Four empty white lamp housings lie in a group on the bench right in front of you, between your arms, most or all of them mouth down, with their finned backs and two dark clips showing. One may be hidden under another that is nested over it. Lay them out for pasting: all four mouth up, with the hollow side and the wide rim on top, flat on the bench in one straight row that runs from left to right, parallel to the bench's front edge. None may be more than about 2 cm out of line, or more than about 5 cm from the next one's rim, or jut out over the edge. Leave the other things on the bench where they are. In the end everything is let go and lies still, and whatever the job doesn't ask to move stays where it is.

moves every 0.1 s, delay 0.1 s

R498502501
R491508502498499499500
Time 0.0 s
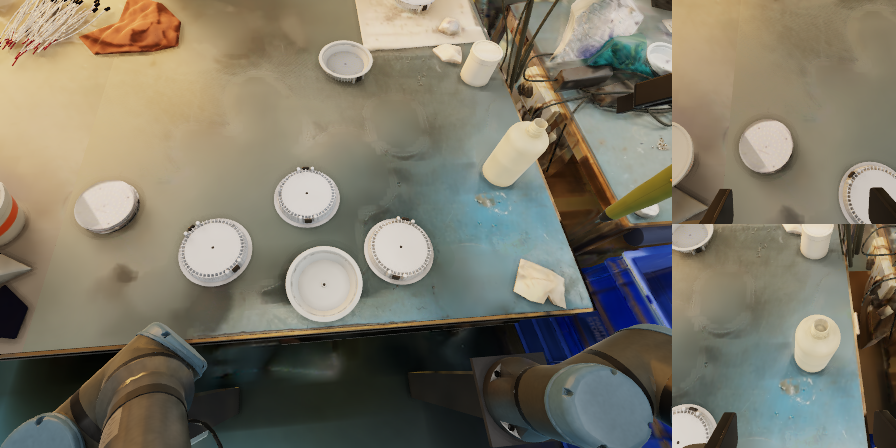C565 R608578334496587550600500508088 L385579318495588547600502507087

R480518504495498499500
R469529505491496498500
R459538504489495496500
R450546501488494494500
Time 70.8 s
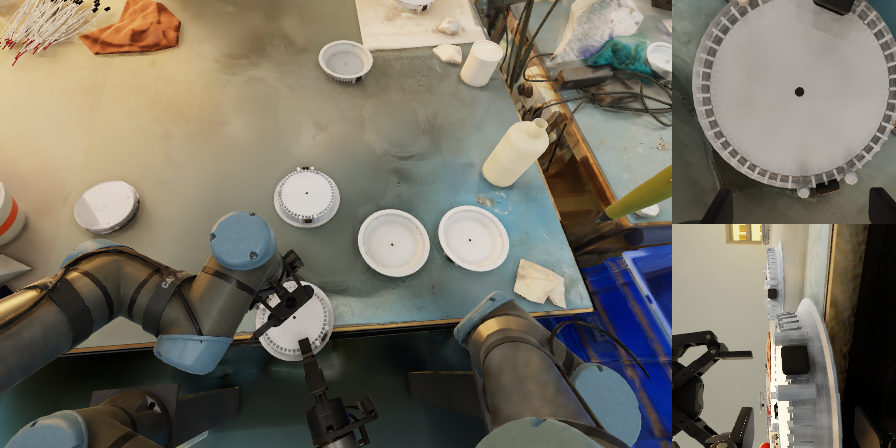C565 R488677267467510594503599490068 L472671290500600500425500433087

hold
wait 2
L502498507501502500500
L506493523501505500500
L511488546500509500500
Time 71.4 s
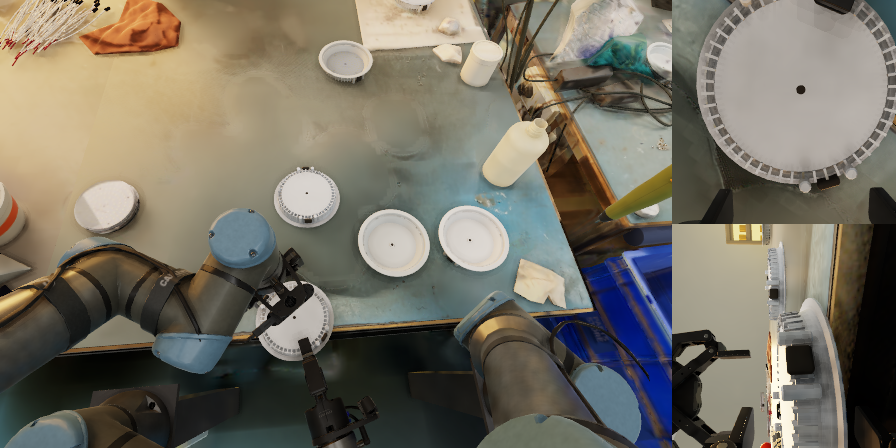C565 R488677267467510594503599490068 L473670292500600500424500435087

L514483569499513501500
L515483586499517500500
L514484599500519500500
L511488605500521500500
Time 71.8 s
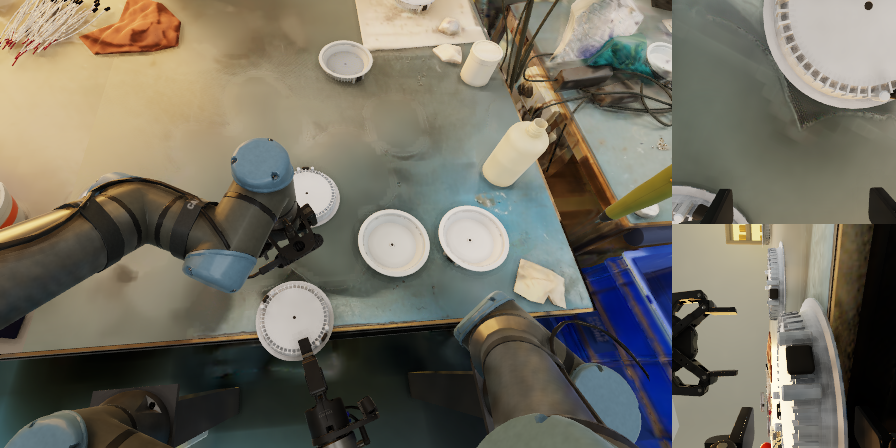C565 R488677267467510594503599490068 L478664318500600500414500449087

L507492607500521500500
L502497602500521500500
L499502592500518500500
L496505577500516501500
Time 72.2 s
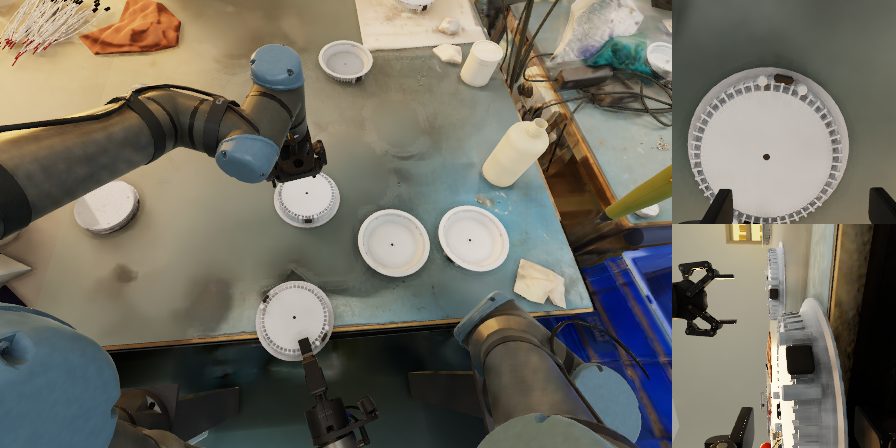C565 R488677267467510594503599490068 L481661356500600500404500473087

L495506559499512500500
L496505537499508500500
L498503516500503500500
L500502503
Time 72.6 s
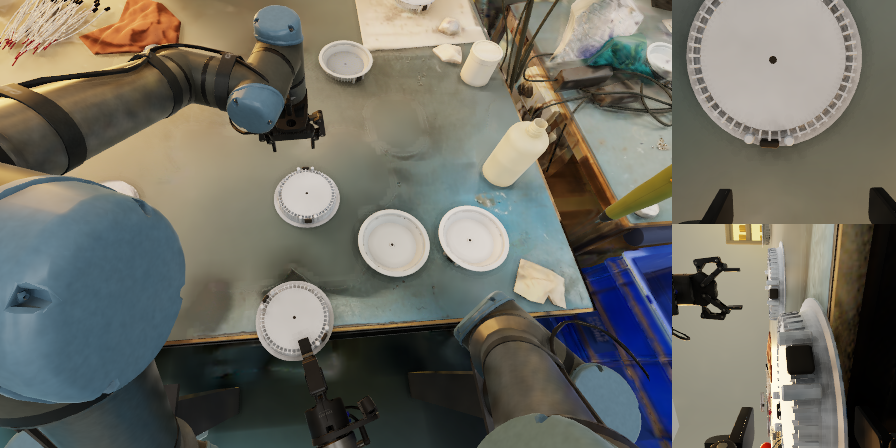C565 R488677267467510594503599490068 L480662376500600500401500487087

hold
hold
hold
R500499500501500500460
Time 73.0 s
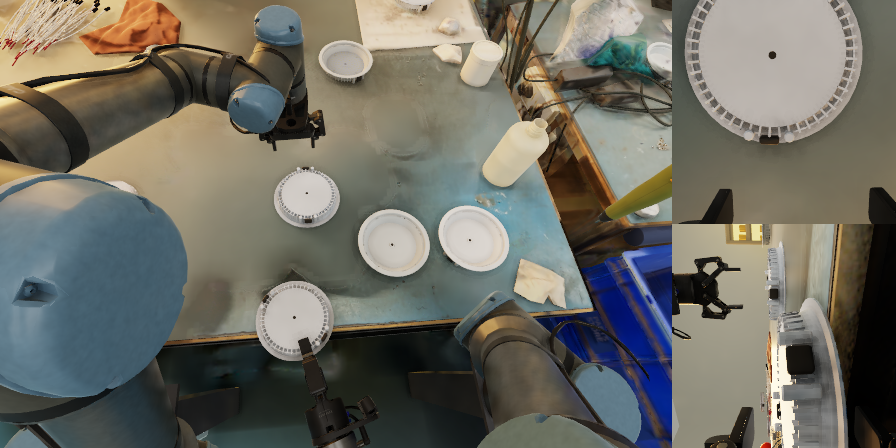C565 R488677267467510594503599490068 L480662377500600500401500487087

R500498500501500500460
R500498500501500500460
R500499500500500500460
R500493499500500500463
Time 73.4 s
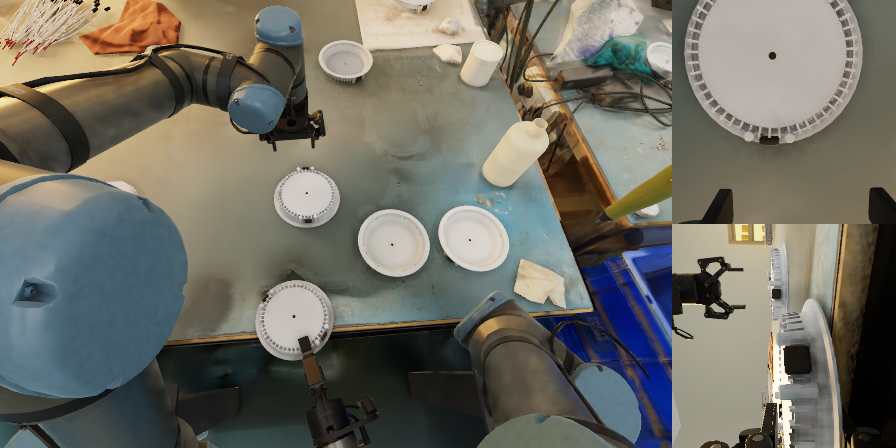C565 R488676267467510594503600491036 L480662376500600500401500487087

R500488499500500500466
R499484500498498499466
R498485501496496498466
R496485502496493492490
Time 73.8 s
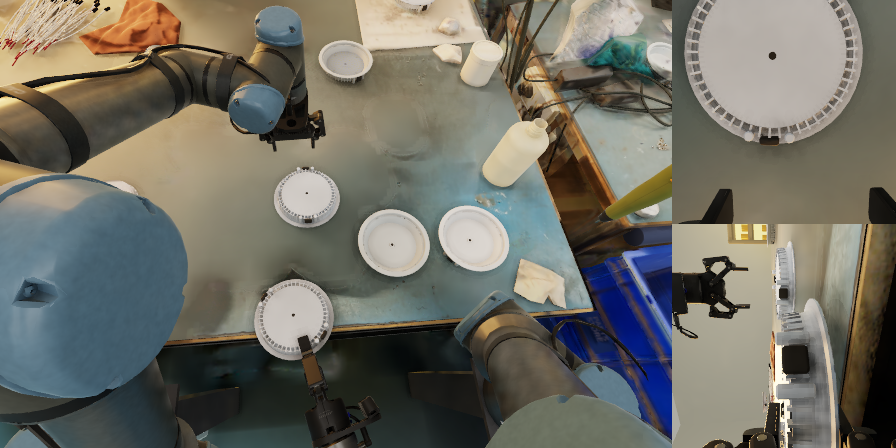C565 R488672267466511593504599490034 L480662376500600500401500487087

R495486503499492487490
R495486504501491482490
R495486504503491481490
R495486504503490481490
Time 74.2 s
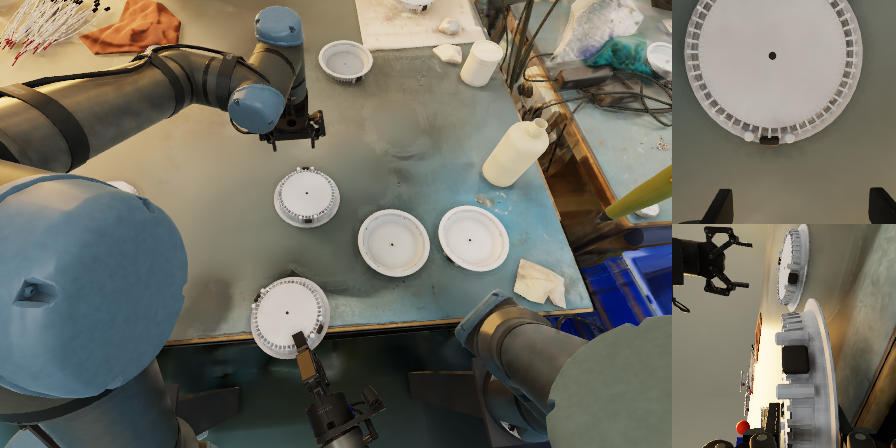C565 R486667268459519589522597489034 L480662376500600500401500487087

R495487504503490482490
R495487505503490482490
R494487505503490482490
R494487506504489482490
